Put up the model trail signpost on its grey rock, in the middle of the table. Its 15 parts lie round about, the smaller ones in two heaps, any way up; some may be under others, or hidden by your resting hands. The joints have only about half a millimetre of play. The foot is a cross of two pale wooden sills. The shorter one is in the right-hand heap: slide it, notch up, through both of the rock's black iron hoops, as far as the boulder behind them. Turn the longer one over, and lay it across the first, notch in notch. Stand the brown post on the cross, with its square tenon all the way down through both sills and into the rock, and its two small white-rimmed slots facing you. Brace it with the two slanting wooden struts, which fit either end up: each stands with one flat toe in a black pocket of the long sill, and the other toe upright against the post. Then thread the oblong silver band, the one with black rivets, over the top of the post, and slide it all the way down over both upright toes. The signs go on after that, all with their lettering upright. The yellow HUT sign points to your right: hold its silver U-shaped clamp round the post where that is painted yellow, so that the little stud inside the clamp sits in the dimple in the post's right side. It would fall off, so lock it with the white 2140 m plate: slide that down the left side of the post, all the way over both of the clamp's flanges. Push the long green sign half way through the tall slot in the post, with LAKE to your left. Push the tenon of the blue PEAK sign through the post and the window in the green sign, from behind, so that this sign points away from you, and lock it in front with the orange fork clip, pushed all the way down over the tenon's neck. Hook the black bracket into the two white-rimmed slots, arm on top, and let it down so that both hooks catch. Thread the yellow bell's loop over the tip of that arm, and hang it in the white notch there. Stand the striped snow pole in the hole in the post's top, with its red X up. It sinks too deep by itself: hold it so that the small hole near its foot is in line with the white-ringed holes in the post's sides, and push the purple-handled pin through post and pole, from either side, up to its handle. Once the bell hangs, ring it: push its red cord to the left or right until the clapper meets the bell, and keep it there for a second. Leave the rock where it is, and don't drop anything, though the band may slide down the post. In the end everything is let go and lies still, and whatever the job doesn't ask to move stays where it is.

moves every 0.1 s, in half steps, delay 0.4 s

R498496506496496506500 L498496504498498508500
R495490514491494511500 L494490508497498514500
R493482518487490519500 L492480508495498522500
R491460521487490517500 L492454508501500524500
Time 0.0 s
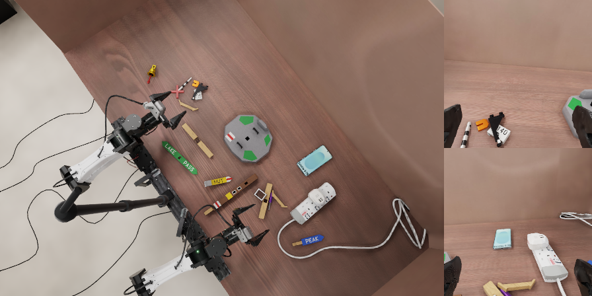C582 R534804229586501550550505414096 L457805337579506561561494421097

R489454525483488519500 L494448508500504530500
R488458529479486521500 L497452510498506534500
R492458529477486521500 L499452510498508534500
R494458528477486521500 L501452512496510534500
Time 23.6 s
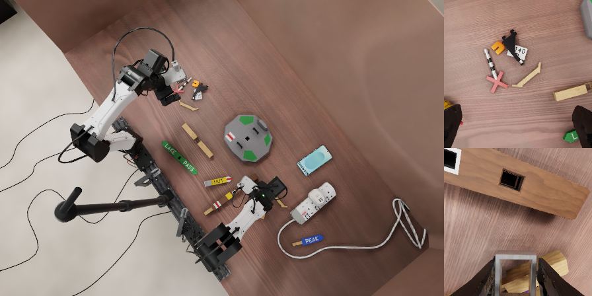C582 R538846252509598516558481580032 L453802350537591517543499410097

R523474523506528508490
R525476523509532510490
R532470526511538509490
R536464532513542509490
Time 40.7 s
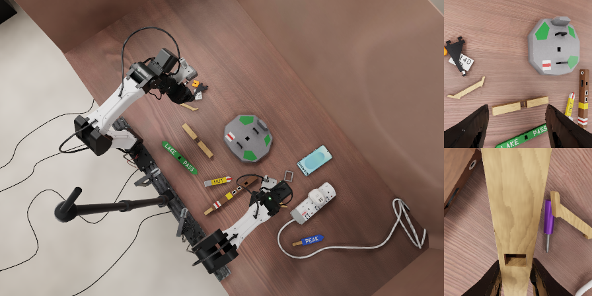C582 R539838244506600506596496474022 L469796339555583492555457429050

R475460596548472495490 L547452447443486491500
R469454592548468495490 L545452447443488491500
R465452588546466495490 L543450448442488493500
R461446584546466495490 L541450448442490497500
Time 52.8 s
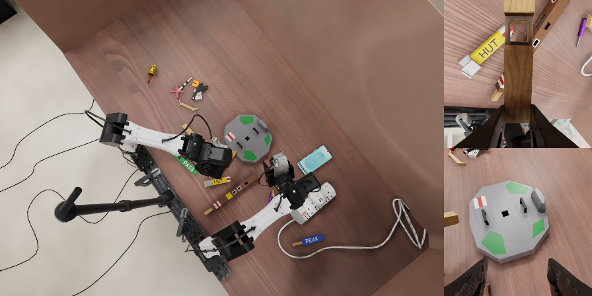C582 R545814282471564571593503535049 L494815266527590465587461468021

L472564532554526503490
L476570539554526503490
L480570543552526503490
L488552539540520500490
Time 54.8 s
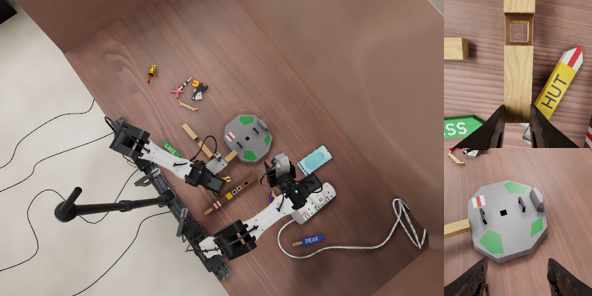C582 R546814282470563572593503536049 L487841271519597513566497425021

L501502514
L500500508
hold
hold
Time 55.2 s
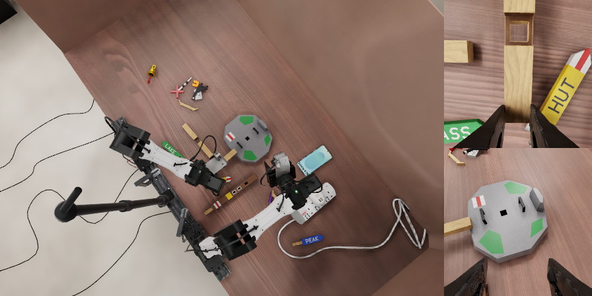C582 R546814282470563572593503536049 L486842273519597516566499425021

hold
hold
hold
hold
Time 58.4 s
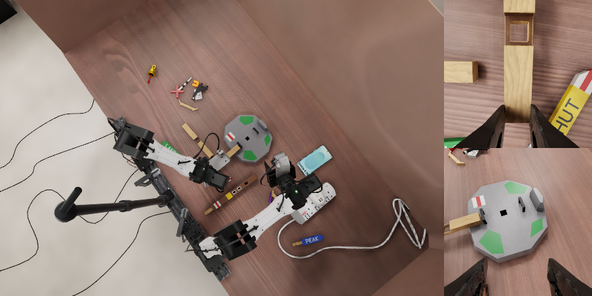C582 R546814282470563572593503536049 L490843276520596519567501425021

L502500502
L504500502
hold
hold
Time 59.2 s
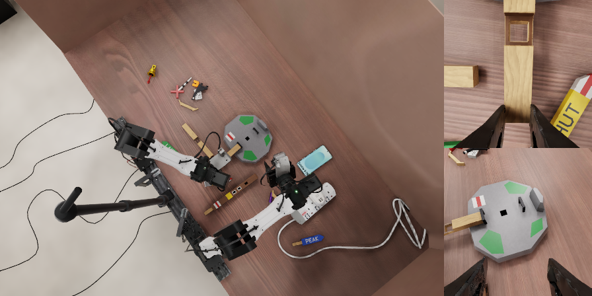C582 R546814282470563572593503536049 L491843277519596519567501425021

L504500502
L504500502
L506498504
L506498504
L504498502
hold
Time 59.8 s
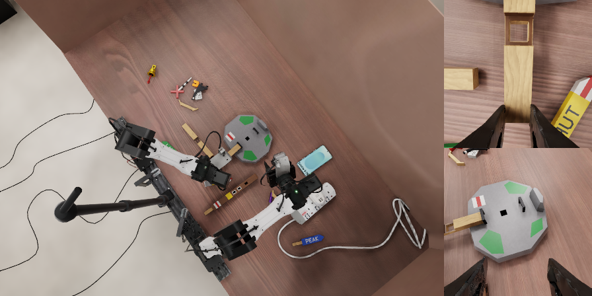C582 R546814282470563572593503536049 L491843278519596519567501425021

hold
hold
L502498498
L500498494500502498490
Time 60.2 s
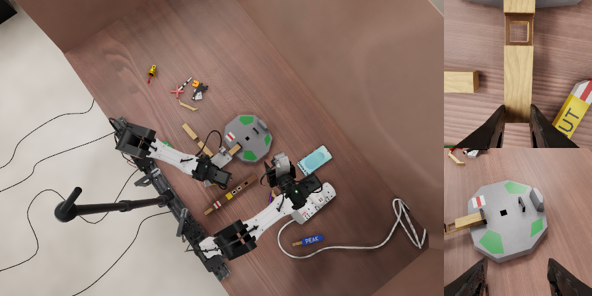C582 R546814282470563572593503536049 L492843278519596519567501426021

L500498494
L498498494
L500498496
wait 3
L502502500502500500490
L504504504
L515504511504498500490
L527506519504496500490
L527504517
L523504517
L523502523
L525502525
L528502529
L532502532
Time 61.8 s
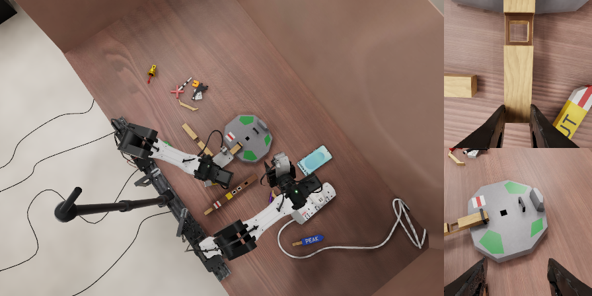C582 R546814282470563572593503536049 L493844279519596519568501427021

L534502536504504500490
L536502538506504500490
L538500540506504498490
L540500540506504498490
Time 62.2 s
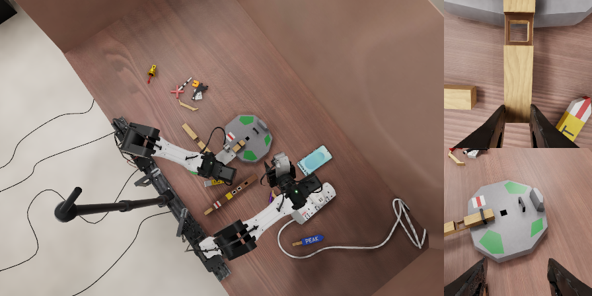C582 R546814282470563572593503536049 L496844281518597518568501427021

L538500540508504498490
L534500536508502498490
L530500532508502498490
L528500531508502498490
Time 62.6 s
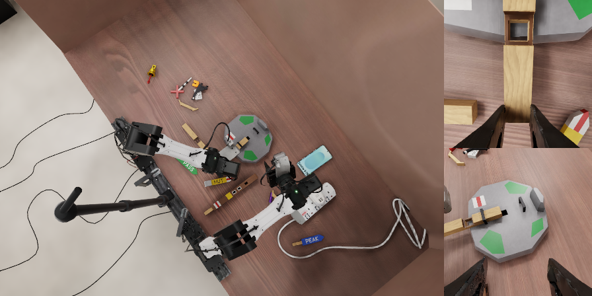C582 R546814282470563572593503536049 L499844285517597517568501426021

L526500529508502498490
L524500527508502498490
L523500525508500498490
L519500521506500498490
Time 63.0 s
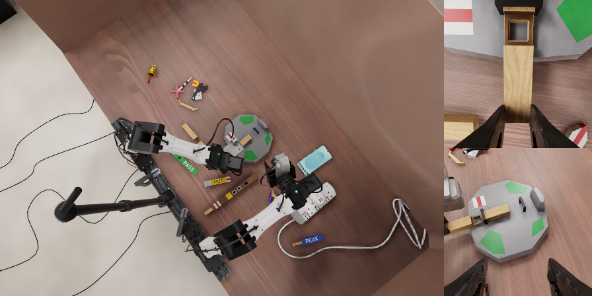C582 R546814282470563572593503536049 L503844288518597517567501426021

L511502513
L509502510
L507502510
L507502510
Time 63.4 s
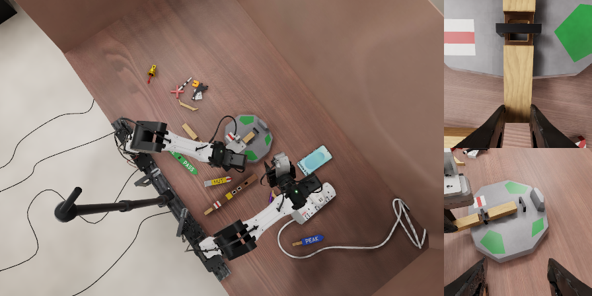C582 R546814282470563572593503536049 L506844290519596518567501426021

L506502508
L506502508
L506504508
L506502508
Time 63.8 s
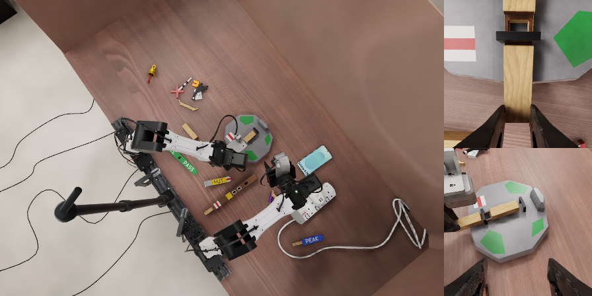C582 R546814282470563572593503536049 L506843291519596519567501426021

L504502508
L504500506
L504500508
L506500508
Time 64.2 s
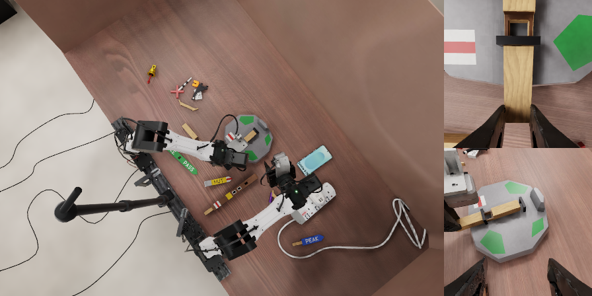C582 R546814282470563572593503536049 L507844292519596519567501426021

L507500510
L509500510
L509500510
L511500511
L511500511
L511500511
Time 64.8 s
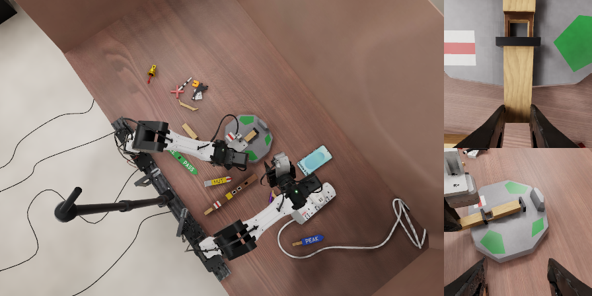C582 R546814282470563572593503536049 L507844292519596519567502426021

L511500511
L511500511
L511500511
L509502510
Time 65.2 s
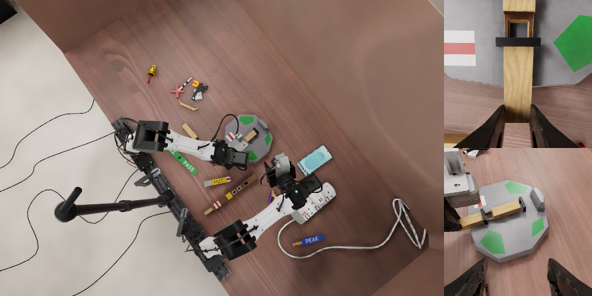C582 R546814282470563572593503536049 L507844292518597518567502426021

L509500512
L509500512
L509502510
L509502510
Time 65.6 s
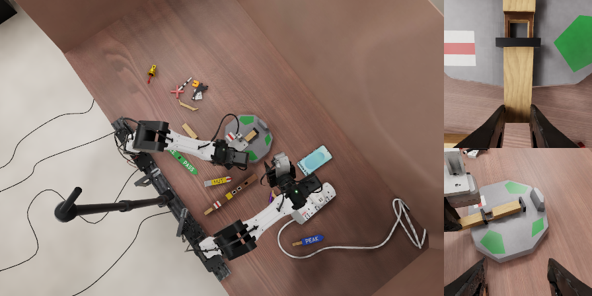C582 R546814282470563572593503536049 L507844292518597518567502426021

L509502512
L509500512
L509502510
L509502510
L509500510
L506500506
L506500502
L504500502
L504500502
L504500500
L502500500
L502500500
L500500498
hold
L500502496
L498502496
L498502496
L496502496
L496502496
L494502496
L494502496
L492502496
L492502494
L490502495
L490502495
L490502493
L488502493
L488502493
L488502493
L488502493
L488502495
L490502495
L490502495
L490502495
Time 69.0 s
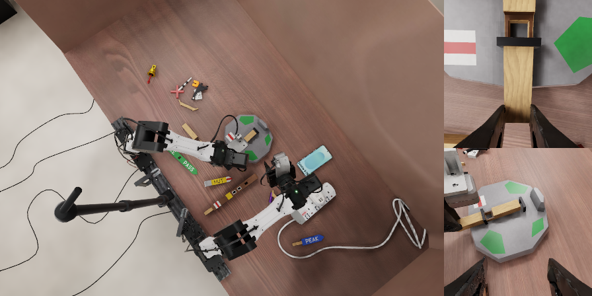C582 R546814282470563572593503536049 L507844292520596520568502427021

L490502495
L492500496
L494500496
L496500496
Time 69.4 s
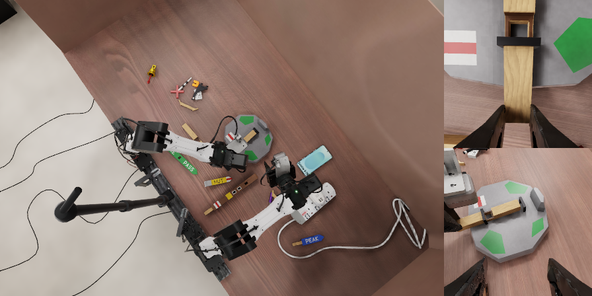C582 R546814282470563572593503536049 L507844292520595522568502426021

hold
L500500502494500502490
L500502508494498506490
L505502510494498504490
L508500508
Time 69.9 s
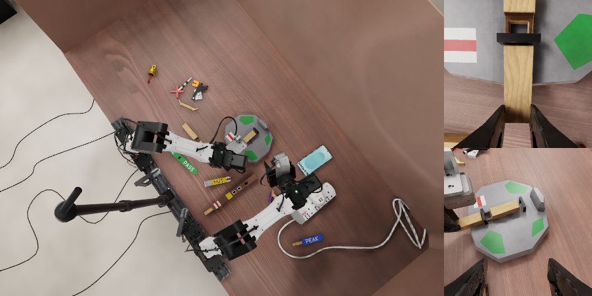C582 R546814282470563572593503536049 L506844291520596522567502426021

L511502509
L513502511
L513502511
L515502513
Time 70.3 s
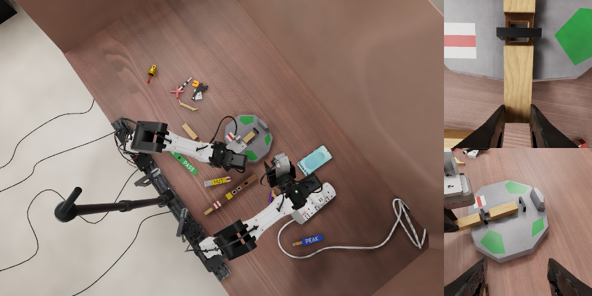C582 R546814282470563572593503536049 L506844291519596520567502426021

L515502513
L515502513
L517502513
L517502513
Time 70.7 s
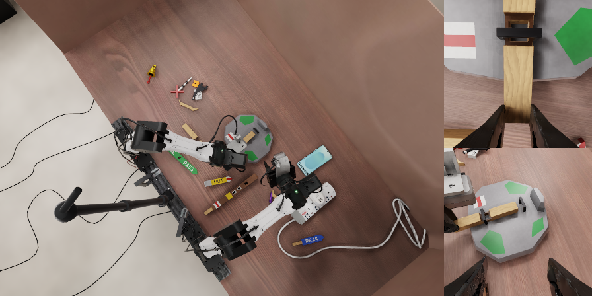C582 R546814282470563572593503536049 L506844291518597518567501426021

L517504513
L513504509
L508502508
L506502506
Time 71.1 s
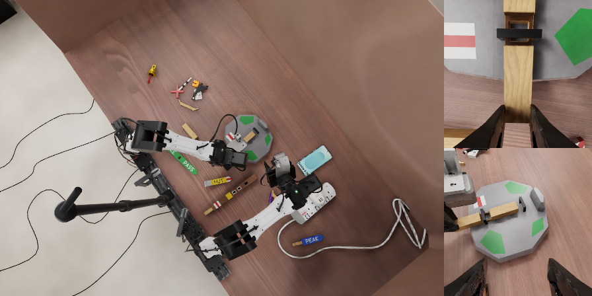C582 R546814282470563572593503536049 L506843291518597517567500426021

L506502506
L508502506
L508502508
L508502508
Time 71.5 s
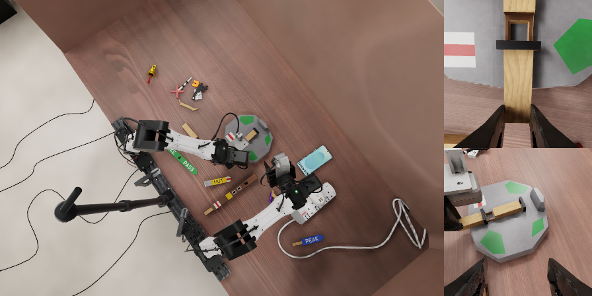C582 R546814282470563572593503536049 L507843292518597517567500426021

L506502506
L506502504
L504502504
L504502504
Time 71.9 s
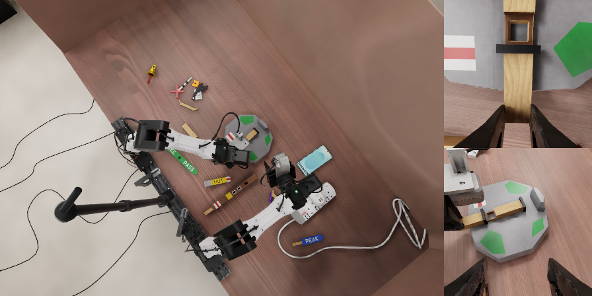C582 R546814282470563572593503536049 L508844293518597517567501426021

L504502504
L502502504
hold
hold
hold
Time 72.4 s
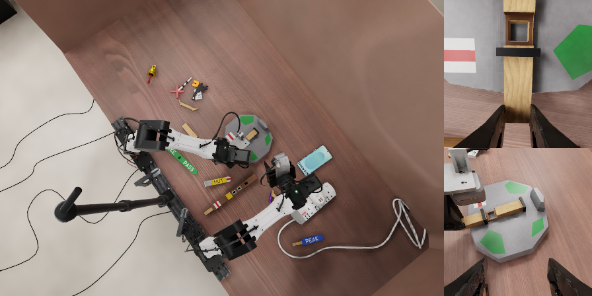C582 R546814282470563572593503536049 L508844293518597517567501426021

L504500504
L506498506500500502490
L508498508
L508498508
L508498508
L511498509
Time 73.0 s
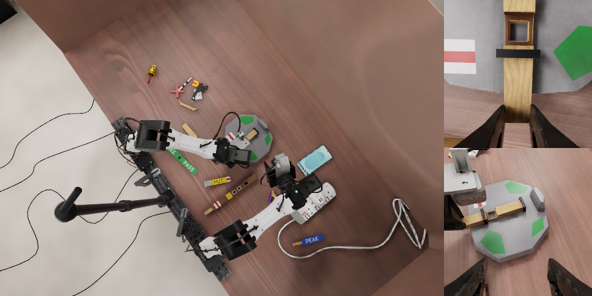C582 R546814282470563572593503536049 L509844293517597518567501426021

L511498509
L511498509
L511498509
L513498509
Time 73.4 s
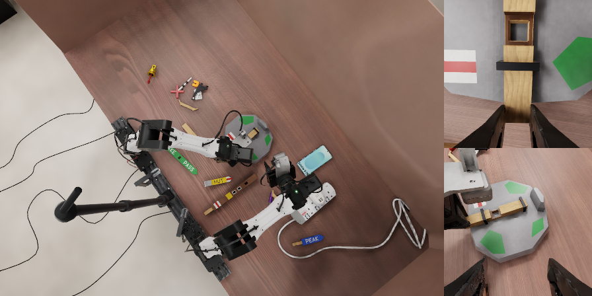C582 R546814282470563572593503536049 L510844295517597518567502426021

L510498507
L508498506
L504498504
L504498502
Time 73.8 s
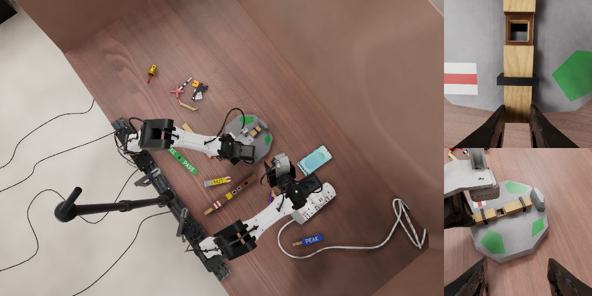C582 R546814282470563572593503536049 L513844297517597518567502426021

hold
hold
hold
hold
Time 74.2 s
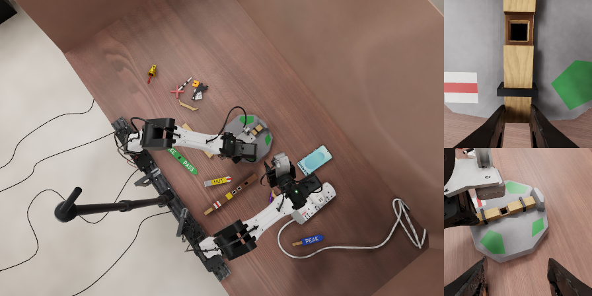C582 R546814282470563572593503536049 L514843298517597518567502426021

L502498500500500500525
L502498500500500500525
L500498500500500498516
L500494496
L500494496
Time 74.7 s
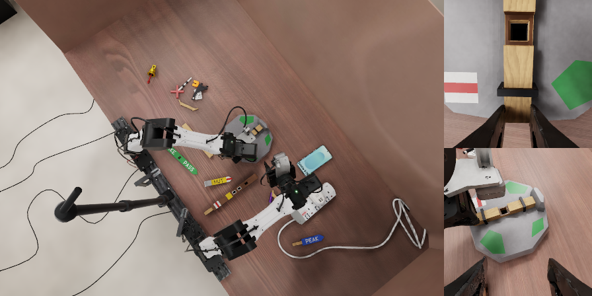C582 R546814282470563572593503536049 L514844298516597518567502426025

L500496496
L500494496
L500496498
L500496498
L498496500
L496496500
L496496500
L496496500
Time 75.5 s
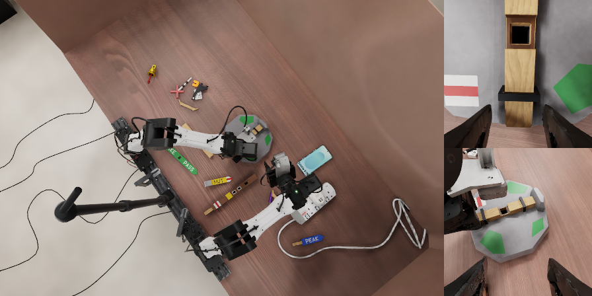C582 R546814282470563572593503536049 L514844299516597518568502426045

L498496500
L498494500
L500496500
hold
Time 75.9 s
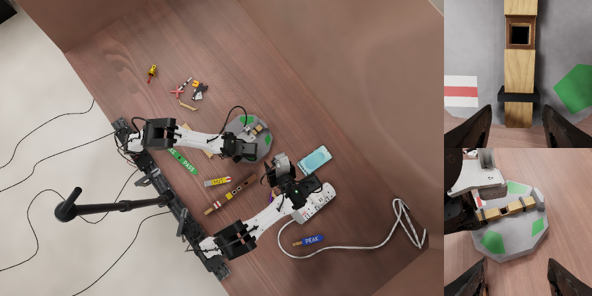C582 R546814282470563572593503536049 L514844299516597518568502426045

hold
hold
L502480492500502496500
L503460482500502492500
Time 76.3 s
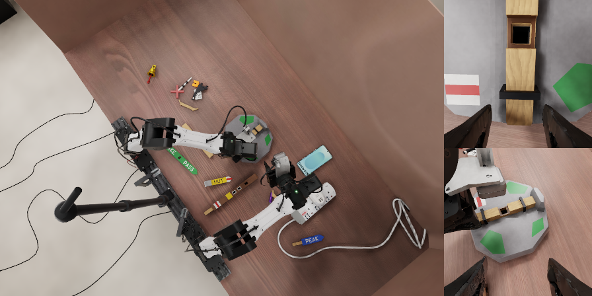C582 R546814282470563572593503536049 L514844299517597518568502426045

L499452480500502494500
L493456480
L491454482
L495444486
L486460505502506504500
L477482523505512510500
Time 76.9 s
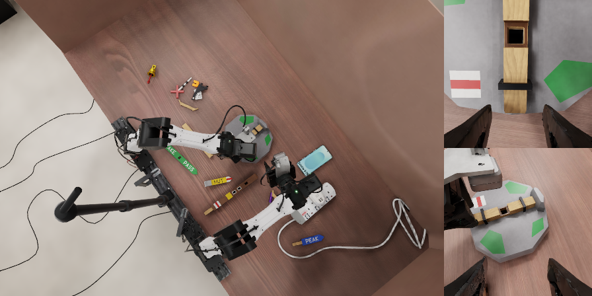C582 R546814282470563572593503536049 L514839297520596518567500426045

L471500526507526516505
L467506524509536518505
L461508520509544520500
L459504518509550522500
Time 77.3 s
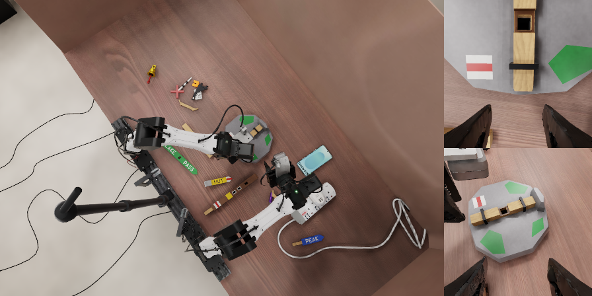C582 R546814282470563572593503536049 L510834297517597518566502425045

L459504518507552524500
L459504518507552524500
L459506518507554522500
L457504516505554522500
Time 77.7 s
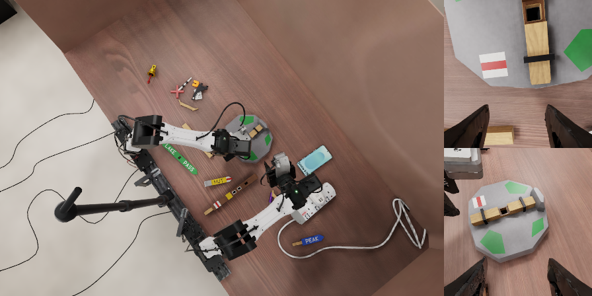C582 R546814282470563572593503536049 L505834299512598518553509416050

L455504517505554524500
L455504517505554524500
L455506515503554524500
L455504517503554524500
